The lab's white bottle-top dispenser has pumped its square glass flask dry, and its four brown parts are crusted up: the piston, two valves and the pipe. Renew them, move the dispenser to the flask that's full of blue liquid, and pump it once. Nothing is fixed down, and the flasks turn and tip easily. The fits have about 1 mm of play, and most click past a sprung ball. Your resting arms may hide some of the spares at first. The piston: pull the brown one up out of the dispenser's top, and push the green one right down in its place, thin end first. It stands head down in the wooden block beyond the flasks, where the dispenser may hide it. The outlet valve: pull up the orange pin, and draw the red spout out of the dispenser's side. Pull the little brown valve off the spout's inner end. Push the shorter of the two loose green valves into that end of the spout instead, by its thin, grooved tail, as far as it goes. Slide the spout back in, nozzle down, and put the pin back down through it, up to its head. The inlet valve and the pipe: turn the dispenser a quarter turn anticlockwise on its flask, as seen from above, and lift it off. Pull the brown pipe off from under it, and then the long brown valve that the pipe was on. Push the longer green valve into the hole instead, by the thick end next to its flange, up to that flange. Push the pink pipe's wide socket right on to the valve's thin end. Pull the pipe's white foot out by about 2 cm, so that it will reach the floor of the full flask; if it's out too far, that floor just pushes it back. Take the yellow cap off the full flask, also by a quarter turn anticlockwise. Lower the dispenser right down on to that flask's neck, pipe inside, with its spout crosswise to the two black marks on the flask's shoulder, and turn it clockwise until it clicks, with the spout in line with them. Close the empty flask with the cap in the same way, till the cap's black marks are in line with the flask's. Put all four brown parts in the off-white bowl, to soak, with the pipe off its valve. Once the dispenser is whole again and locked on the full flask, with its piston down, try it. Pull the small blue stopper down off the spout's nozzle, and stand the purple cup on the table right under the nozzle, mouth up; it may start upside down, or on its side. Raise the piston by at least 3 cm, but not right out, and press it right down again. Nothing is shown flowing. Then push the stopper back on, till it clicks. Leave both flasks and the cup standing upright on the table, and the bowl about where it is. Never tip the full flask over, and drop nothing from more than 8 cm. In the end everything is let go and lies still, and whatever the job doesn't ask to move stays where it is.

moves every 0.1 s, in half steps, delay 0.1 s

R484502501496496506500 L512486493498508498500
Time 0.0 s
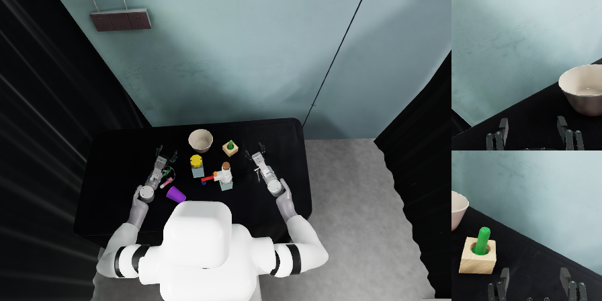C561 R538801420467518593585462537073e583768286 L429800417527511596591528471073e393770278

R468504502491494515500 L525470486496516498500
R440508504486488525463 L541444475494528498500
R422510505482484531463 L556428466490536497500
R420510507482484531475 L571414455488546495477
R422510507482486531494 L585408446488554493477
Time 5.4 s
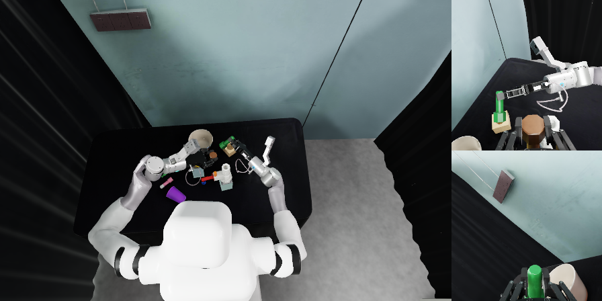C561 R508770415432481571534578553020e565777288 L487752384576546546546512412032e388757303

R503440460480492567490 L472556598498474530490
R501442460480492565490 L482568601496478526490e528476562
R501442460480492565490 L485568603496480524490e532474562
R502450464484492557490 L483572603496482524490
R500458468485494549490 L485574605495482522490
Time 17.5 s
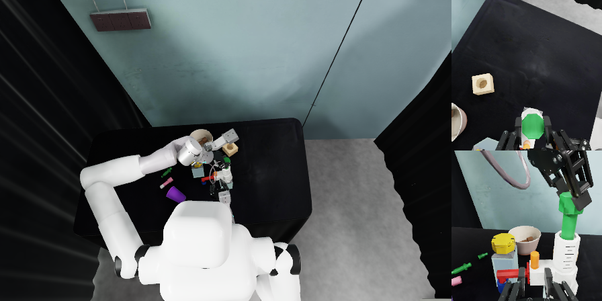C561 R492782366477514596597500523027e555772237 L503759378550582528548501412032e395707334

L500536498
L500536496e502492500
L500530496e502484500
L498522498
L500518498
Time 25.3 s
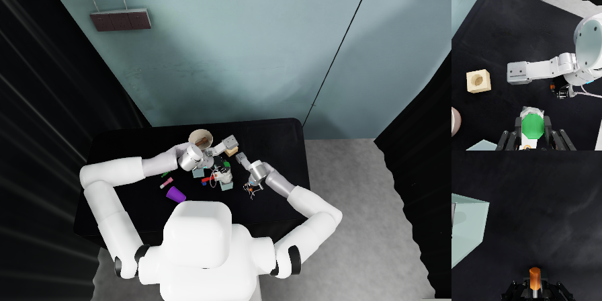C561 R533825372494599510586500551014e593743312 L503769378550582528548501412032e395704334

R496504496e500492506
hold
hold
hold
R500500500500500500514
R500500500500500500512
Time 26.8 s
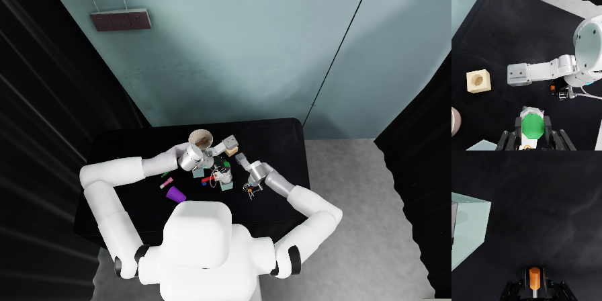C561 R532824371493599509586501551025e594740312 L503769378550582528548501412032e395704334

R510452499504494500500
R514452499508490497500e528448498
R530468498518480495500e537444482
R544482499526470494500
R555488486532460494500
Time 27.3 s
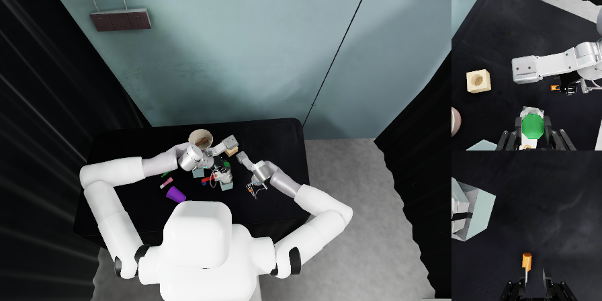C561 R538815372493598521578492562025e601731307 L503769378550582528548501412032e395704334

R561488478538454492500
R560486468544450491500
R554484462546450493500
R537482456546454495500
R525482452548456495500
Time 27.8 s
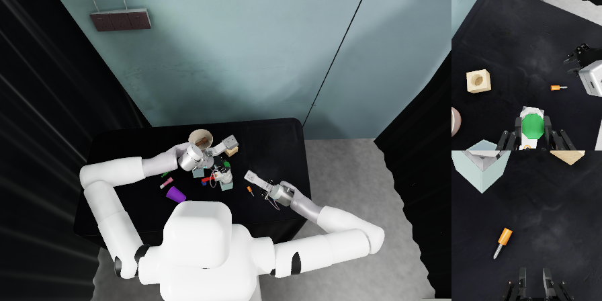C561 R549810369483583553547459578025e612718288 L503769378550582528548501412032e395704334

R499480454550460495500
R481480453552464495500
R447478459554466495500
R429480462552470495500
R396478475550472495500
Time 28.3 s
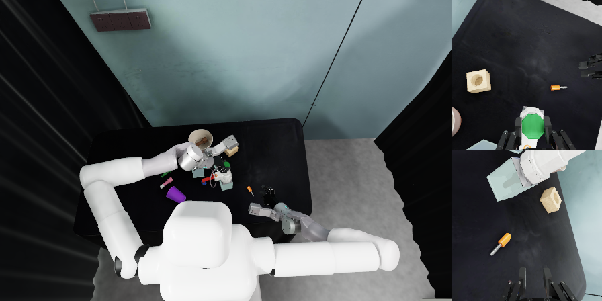C561 R541800361461545581516417554025e613715279 L503769378550582528548501412032e395704334

R381480484550478493500
R363480495544482493500
R360482501538486494500
R360478511536490494500
R363482513532492494500
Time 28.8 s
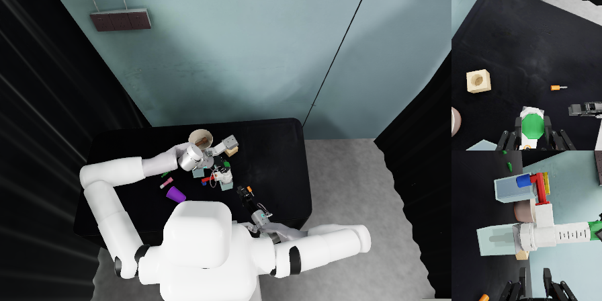C561 R511794362453515587501402518025e606735293 L503769378550582528548501412032e395704334

R379484512526492496500
R395486513522494497500e434574538
R427490511516498497500e451552521
R450492507510500499500
R476496504
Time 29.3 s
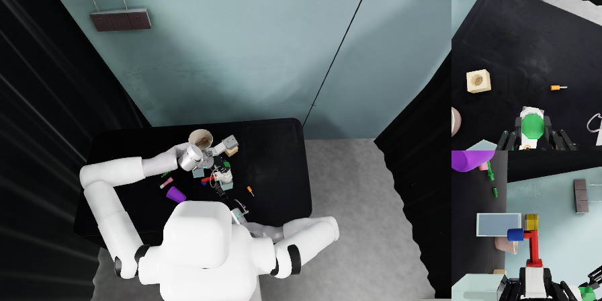C561 R490792364450503587497400501025e593751303 L503769378550582528548501412032e395704334

R490496501
hold
hold
R493498512502498500500
R486500525504496500500
R480498535506496500500
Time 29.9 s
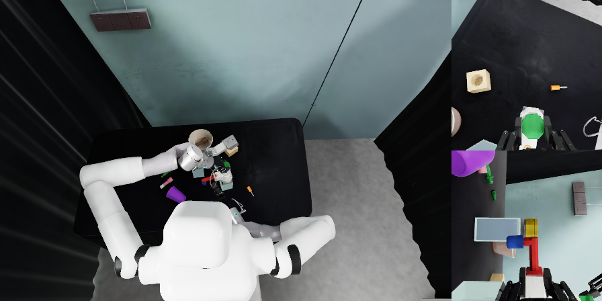C561 R487792366449501586497400500025e591753305 L503769378550582528548501412032e395704334

R476496540
R480494533
R484494527
R491496515500500502475
R496496506500500502475
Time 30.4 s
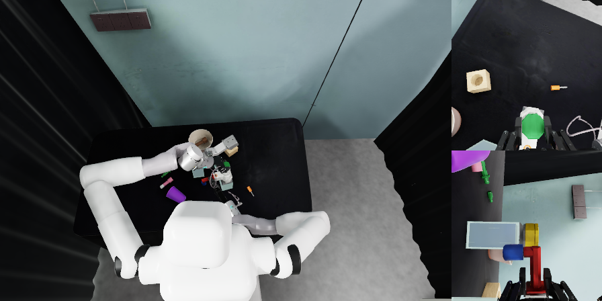C561 R483792373448500585496400498020e587754309 L503769378550582528548501412032e395704334

R498498500500500500486
R498498500500500500486
R498498500500500500486
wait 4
R484498497
R469498492
R455498485
R442498478
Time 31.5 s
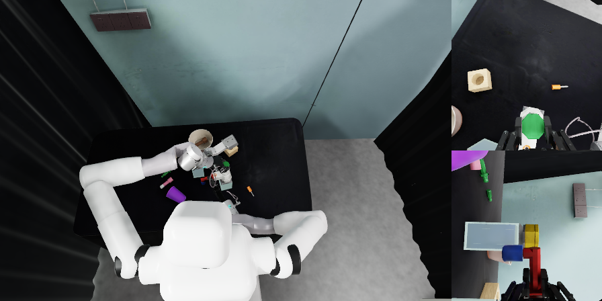C561 R481792374450500587495400497015e584755310 L502769378550582529548502412032e395704334

R432498470498494504490 L506500498
R449500481 L506500498
R461504484 L504500498
R467504488e478522493
R484504493e489514491
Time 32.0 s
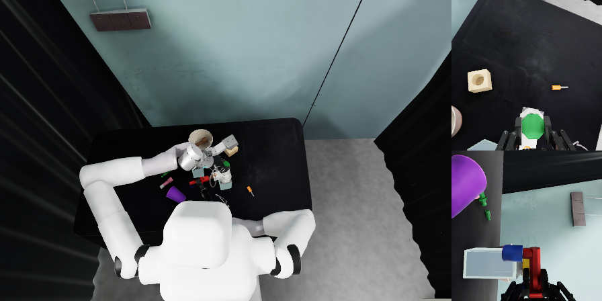C561 R467791369448500585496400497015e576761312 L503769378550582529548501412032e395704334

hold
R504502502
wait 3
L500500500500500500514
L500500500500500500513
L500500500500500500511
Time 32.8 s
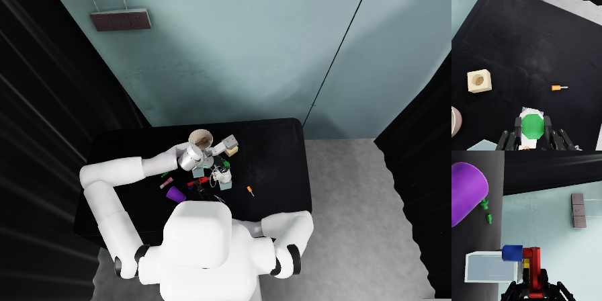C561 R466791369448500585497400498015e575762311 L503769378550582528548501412041e395704334

L500496504
L500496504
L498496504
L498496502
L500496502
hold
L490486497
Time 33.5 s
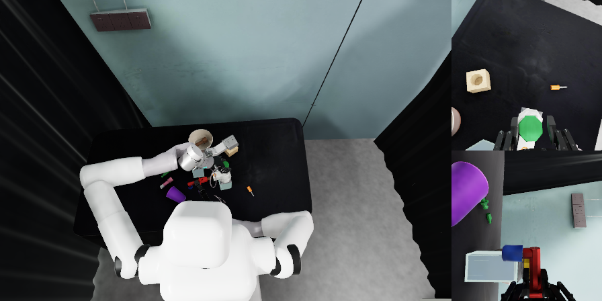C561 R467791369448500585497400498015e575762311 L503769378550582528548501412043e394704334

L481472491
L473456490
L467448490498500500500
R495488508499496492490 L460454509492500497500
R489476519499492484490 L456464527486500493500
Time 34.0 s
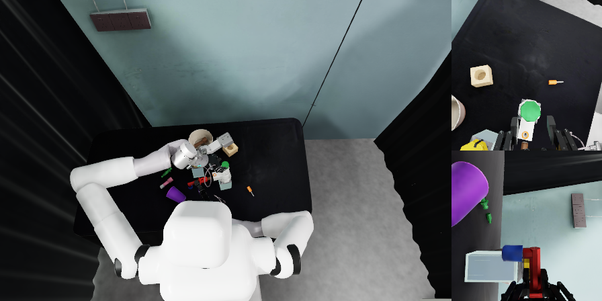C561 R466792369448501585495400498015e575760313 L497761375550582526547499412043e390700330

R480448533500484472490e514432561 L435468550479496489487e472478474
R475436542500480462490e513402577 L420466561477494487487e476472473
R471414554501476456490 L398470569481494491491
R464404558501472450490 L392474563484494493500
R468406556503476454490 L403484552488494495500
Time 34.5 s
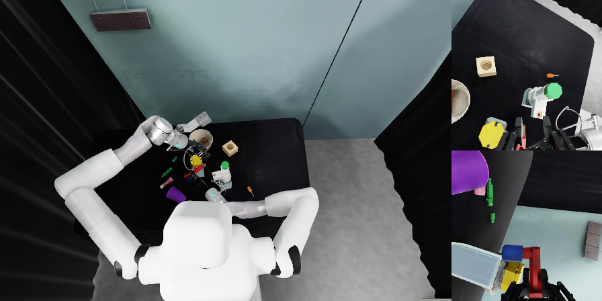C561 R461781378439524575463407500015e577740328 L479752386558581511546478414031e384696324

R471416548506478462490 L417492545494496498500
R478444529502484474490 L444498532496498498500e499478492
R488456527503492484490 L461500523e502478494
R493480510501496492490 L479500509
R494490504 L492500505
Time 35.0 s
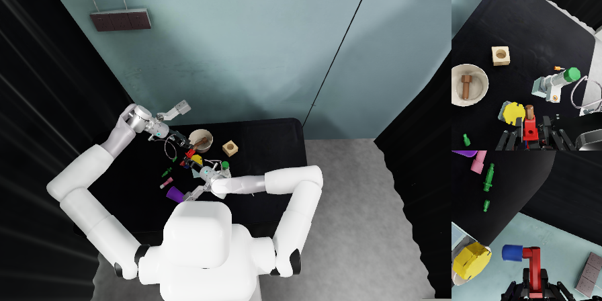C561 R456767388438540567441420493015e574716337 L463751395560580508547473416031e382692322

hold
hold
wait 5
L508512503494500502500
L516522507490500507500
L522532505492500506500
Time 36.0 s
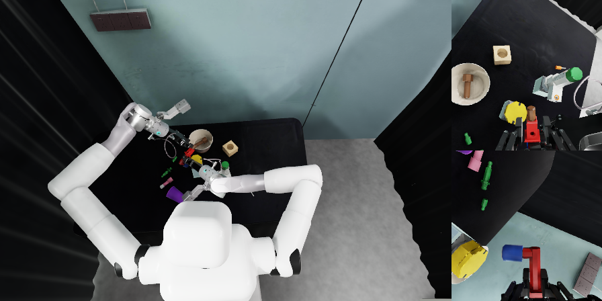C561 R456766388437540567441420492015e574715337 L464751395559581506548472417031e384692323

L524536502494500502500
L520532501
L516524499e513494509
L508512499500500500469e508488503
L500506500500500502469
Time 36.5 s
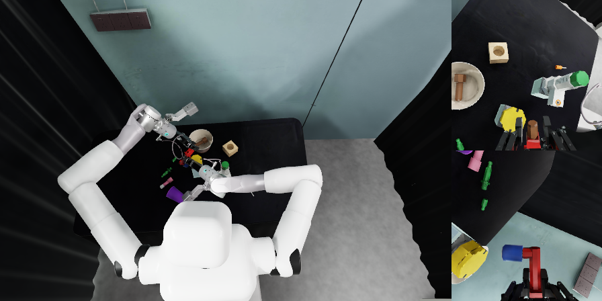C561 R456766388437540567441420492015e574715337 L469758396557582503548470418025e388693327

L502500500500500500481
L502500500500500500487
L500500500500500500487
L500500500500500500487
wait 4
L506494506
L513490511
L519486517
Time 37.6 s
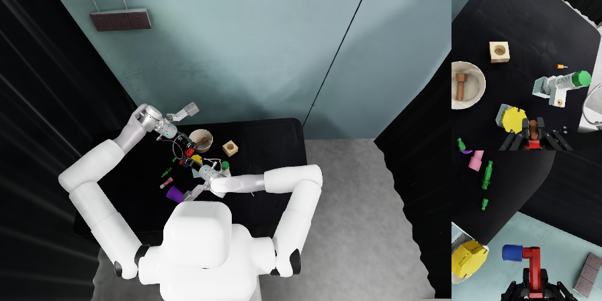C561 R456767388438540567440420493015e574715337 L470758397557582503548470418014e390692328

L523484521
L518502527504498502490
L510520533506498504490e523498515
L503552548512494507490e525512518
L500572564519492511490
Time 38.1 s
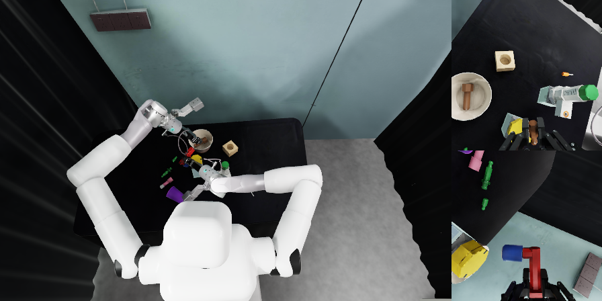C561 R456767388438540567440420493015e574715337 L473759404555583508550475417014e396692332

L499594572523490515490
L495606578527488516490
L495614576531488518490
L493616575535486522490
L496614570537486522490
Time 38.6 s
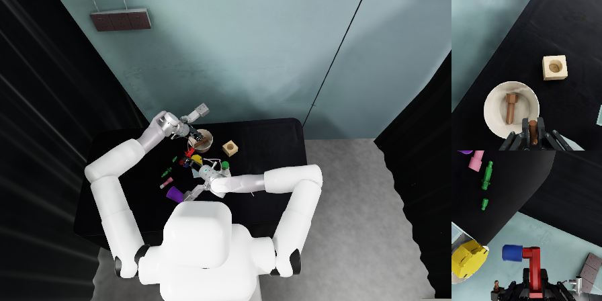C561 R456767388438540567440420493015e574715337 L472782426540584537561506421014e403703338

L498612566537486522490e543592515
L499606540523490515490e539586510
L507600516510494505490
L501572508504498504490
L498554498
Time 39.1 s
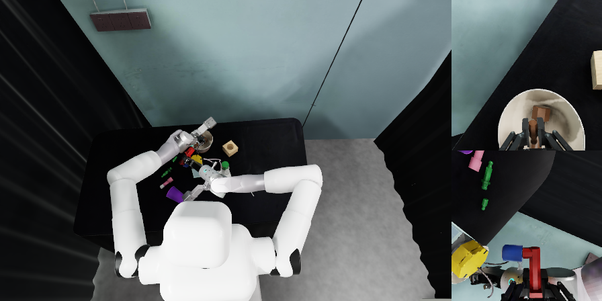C561 R456767388438541567440420493015e574715337 L471806439525576559565532431014e412720341

R500494502 L500528496
R500496502 L502514494
R500496504 L506506496
R500496504 L504506496
R500496502 L504506496
R500496502 L504504496
R500496502 L504504496
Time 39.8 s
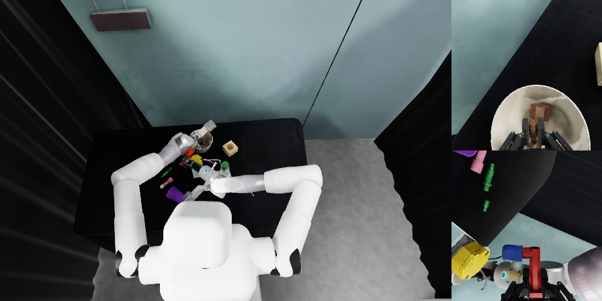C561 R456767387437541566440420493015e574715337 L471811439525577559565532431014e414723341

R500496504 L504502498
R500496504 L504502498
R500496504 L504502498
R500496504
R500496504
R500496504
R500496504 L502500498500500500514
R500496504 L502500498500500500513
R500496504 L502500498500500500511
R500496504
R500496504
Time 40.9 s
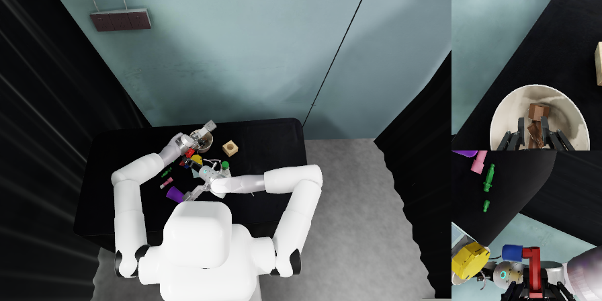C561 R456767387437541566440420493015e574715337 L471811439524577559565533431025e414723341

R500496504
R500496504
R500496506
R500496506
R500496506 L502482500
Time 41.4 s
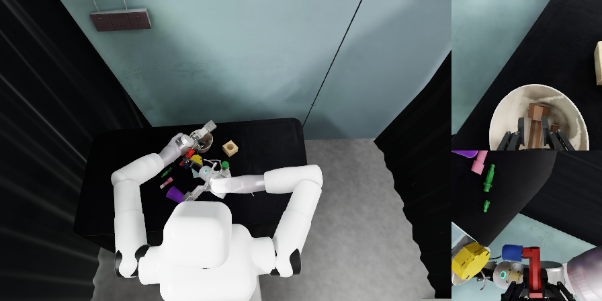C561 R456767387437541566440420493015e574715337 L471811439524577559565533431025e414723341

R500496506 L502466500
R502496506 L500448502
R502500506 L492440505500498498500
R502500506 L466454500492492497500
L438466500486486495500
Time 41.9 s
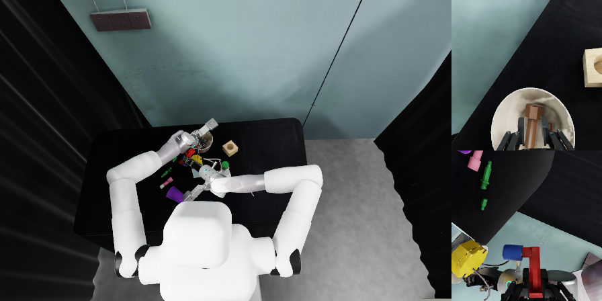C561 R456766388437540567441420492015e574715337 L472803435526579555565528429025e409718340

R500504496 L409478488478480493505
R500504496 L394482477471478492505
R500504498 L381494463470480494500
R500504498 L379504454470480496500
L384522445474484502500e444504470
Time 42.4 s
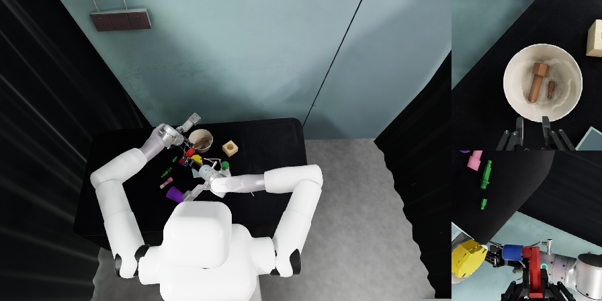C561 R456766388437540567441420492015e574715337 L453803426524589538575507434029e400714337

L390532443478488505500e450508469
L414538447482490505500
L425538459487492509500
L446528473492496506500
L457518485496496504500
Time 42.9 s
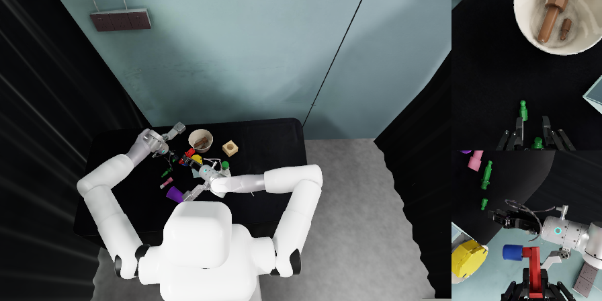C561 R456766388437540567441420492015e574715337 L434813410518596522578499438029e391715331

L470506498
L476500506
L481496509
L481496509
L487496509
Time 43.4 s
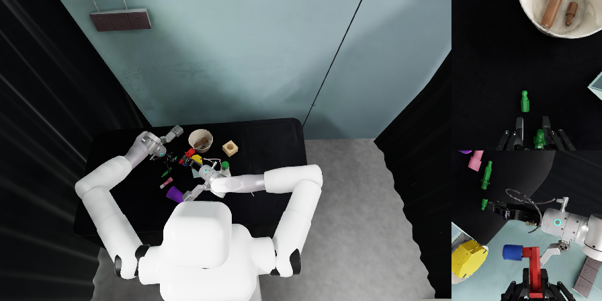C561 R456766388437540567441420492015e574715337 L431814409517596521579499439029e389715330

L492496506
L494496504
L496498502
hold
hold
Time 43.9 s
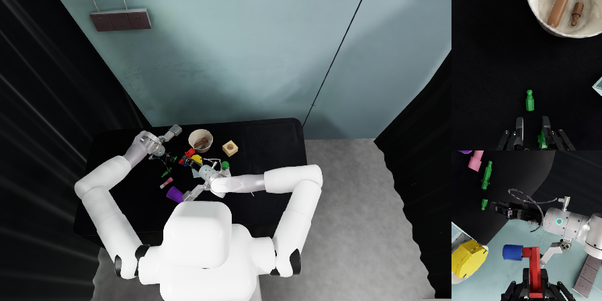C561 R456766388437540567441420492015e574715337 L430814410517596522580500439029e390716331

hold
L502514506
L503530510
L506544508
L508548505
L508540503
L508534501
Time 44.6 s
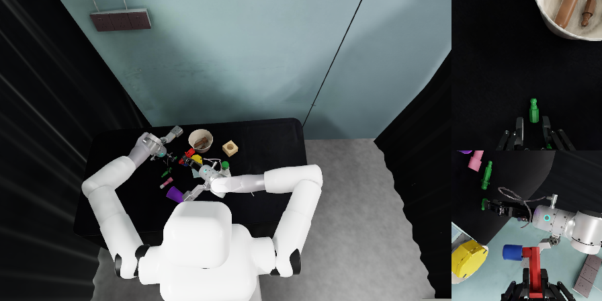C561 R456766388437540567441420492015e574715337 L431822413517596522580500440029e394719333

L504520502498500500471
L504508498498500500471
L502502498500500502482
L502502498500500502488
L504502498500500500488
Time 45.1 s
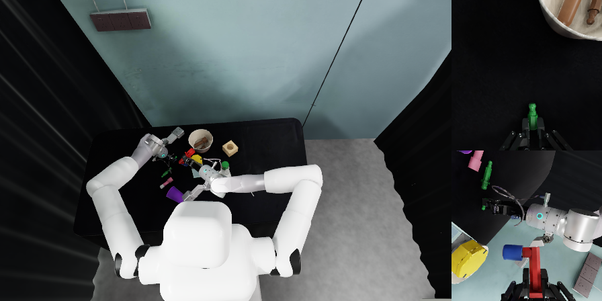C561 R456766388437540567441420492015e574715337 L431824413516596522580501440013e396721334

L504502498498500498488
L502502498
hold
hold
hold
